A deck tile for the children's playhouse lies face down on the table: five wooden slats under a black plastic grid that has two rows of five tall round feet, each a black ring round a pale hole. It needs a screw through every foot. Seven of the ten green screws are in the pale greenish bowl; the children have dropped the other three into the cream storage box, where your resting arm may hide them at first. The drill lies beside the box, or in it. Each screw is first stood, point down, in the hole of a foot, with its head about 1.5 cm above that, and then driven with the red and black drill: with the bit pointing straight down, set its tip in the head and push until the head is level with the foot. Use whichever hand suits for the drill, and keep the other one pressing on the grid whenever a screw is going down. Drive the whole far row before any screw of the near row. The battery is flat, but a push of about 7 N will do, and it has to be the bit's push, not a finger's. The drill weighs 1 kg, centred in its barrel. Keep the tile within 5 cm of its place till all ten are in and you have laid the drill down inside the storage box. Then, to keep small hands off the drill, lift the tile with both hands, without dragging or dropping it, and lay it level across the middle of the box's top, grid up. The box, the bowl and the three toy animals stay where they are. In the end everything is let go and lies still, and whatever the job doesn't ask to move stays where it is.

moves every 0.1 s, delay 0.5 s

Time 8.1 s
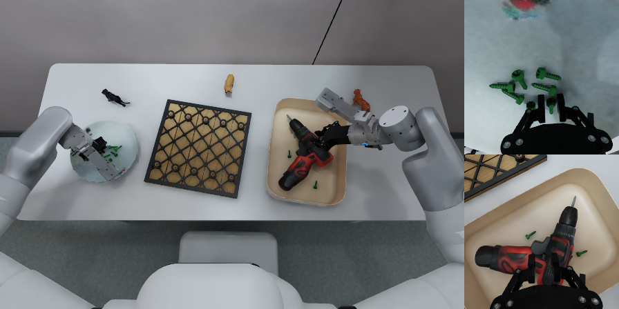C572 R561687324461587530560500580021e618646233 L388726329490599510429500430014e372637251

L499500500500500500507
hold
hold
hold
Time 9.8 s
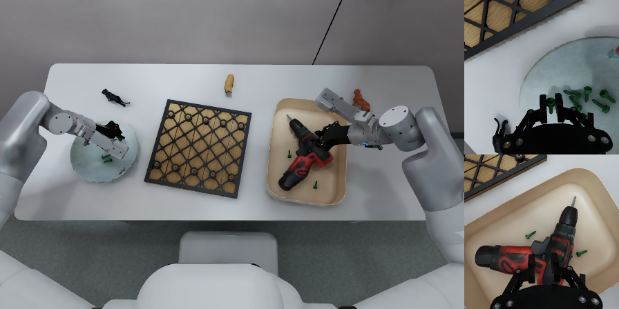C572 R561687324461587530560500580021e618646233 L416711338534593514453529417011e374636253

L556498516491492480500
L557499516490491479500
L558500516489491478500
L557502515487491477500
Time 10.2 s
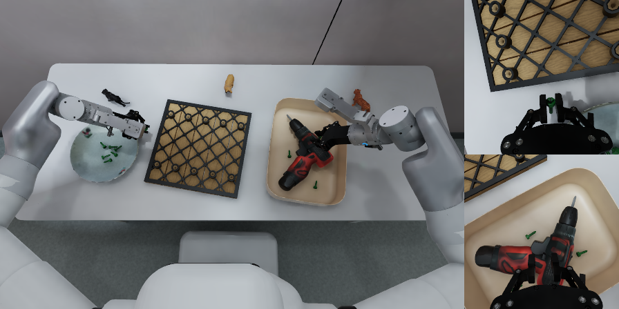C572 R561687324461587530560500580021e618646233 L438707345558581512473532409011e380639262

L557504515486490476500
L548512512487490478500
L540519509488491480500
L522515504493495489500
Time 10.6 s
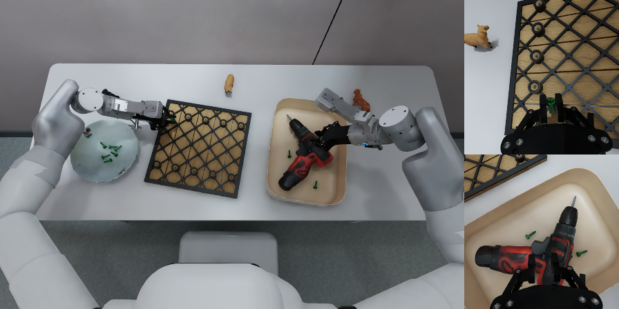C572 R561687324461587530560500580021e618646233 L461705351578561510495523403011e390647269

L509507498497499497500
L502498500
L501498500
L502498499
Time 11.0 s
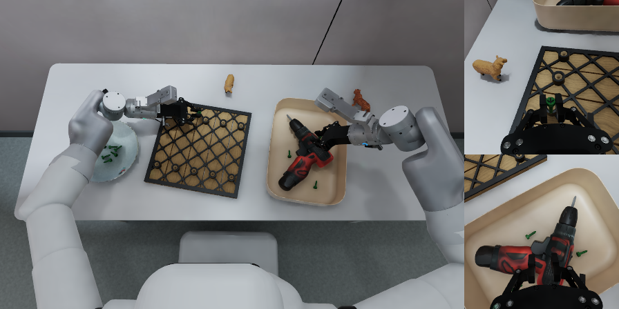C572 R561687324461587530560500580021e618646233 L480708357592536514514503401011e401656274

L503498499
L502499499
hold
hold
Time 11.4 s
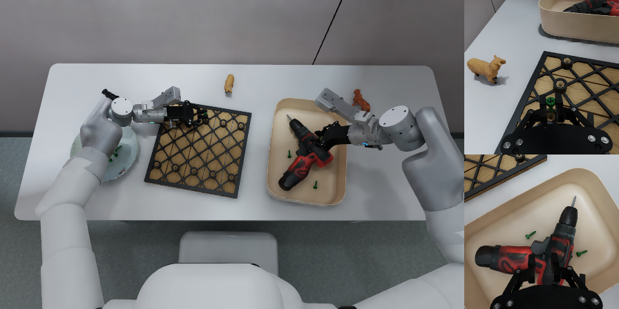C572 R561687324461587530560500580021e618646233 L481710357593535514515500401011e404660274

L501504500
L501508500
L499510501
L498509501
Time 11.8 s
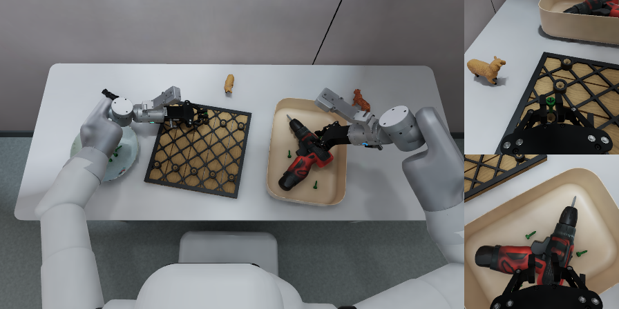C572 R561687324461587530560500580021e618646233 L481710357593534514515500401011e405660274

L498508501
L498509500
L498510500
L499507500
L499504500
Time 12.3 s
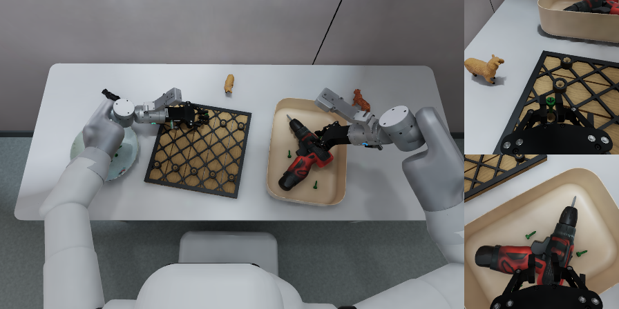C572 R561687324461587530560500580021e618646233 L482712357593534514515500401011e407661275

L498503500
L498503500
L498502500
L499502500500500500514
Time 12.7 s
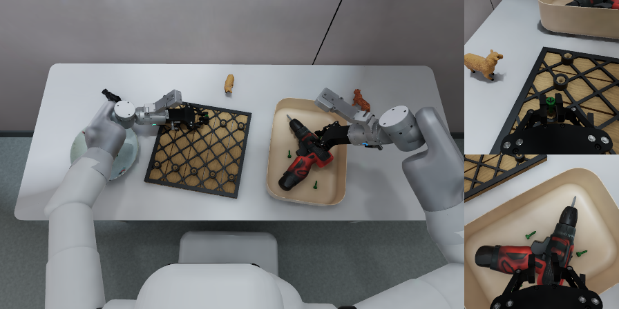C572 R561687324461587530560500580021e618646233 L482715357593534514515500401011e408662275

L499501500500500500508
L500501500500500500505
hold
hold
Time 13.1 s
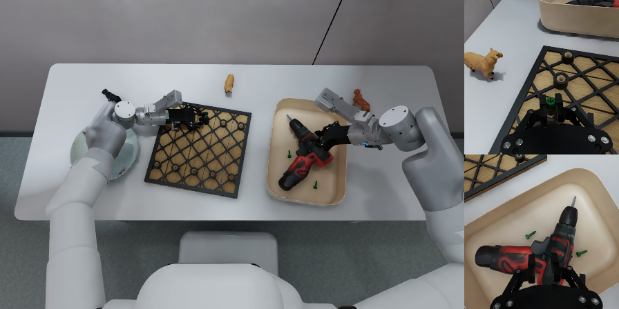C572 R561687324461587530560500580021e618646233 L482715357593534514515500401011e409662275

hold
hold
hold
hold
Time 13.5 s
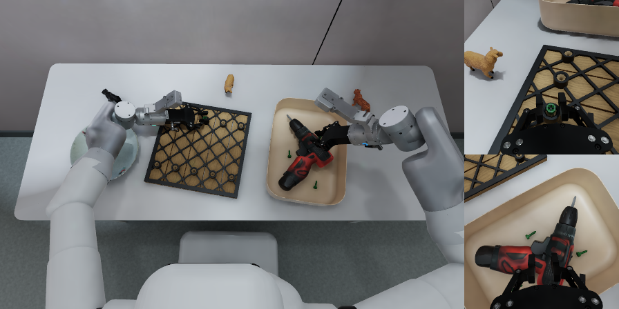C572 R561687324461587530560500580021e618646233 L481715357593534514515500401020e408662275

hold
L496492499
L492484498
L475482492504505511500
L461483486507511522500
L448486483508512527500
L444491480508512528500
L442496477507512528500
L444497477507512527500
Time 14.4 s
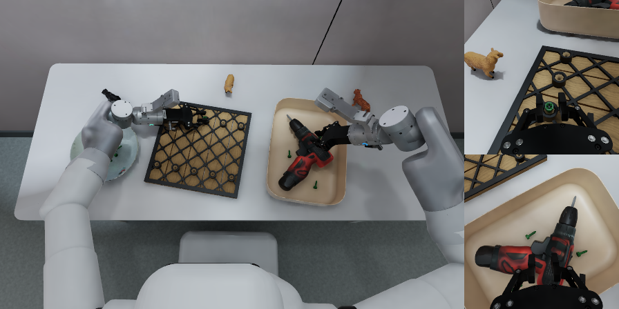C572 R561687324461587530560500580021e618646233 L477713354591540511511502401020e403658274

L445498477506511526500
L444498476506511525500
L444500476506511525500e480473480
L445501476505511526500e482475480
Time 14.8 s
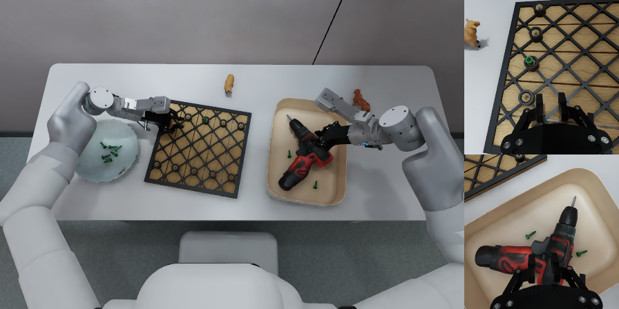C572 R561687324461587530560500580021e618646233 L454711347569572503490513401020e390645270

L445503476505512527500
L446504476505513527500
L455511478504513525500
L464517481503512523500
